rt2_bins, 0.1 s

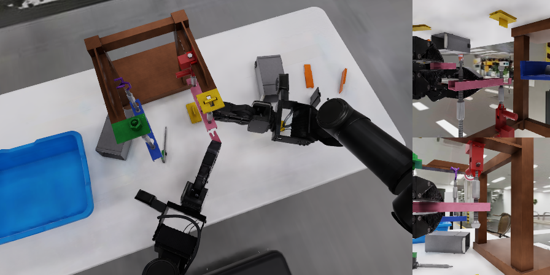R 535 -90 147, 48 88 1, 1 0 -100, 14. L 444 -80 114, 76 -65 0, 0 0 100, 9. Camera 227 17 817, 33 -11 -94, -32 -95 0

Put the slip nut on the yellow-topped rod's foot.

0 128 128 128 128 128 128 255 129 129 128 128 128 128 255
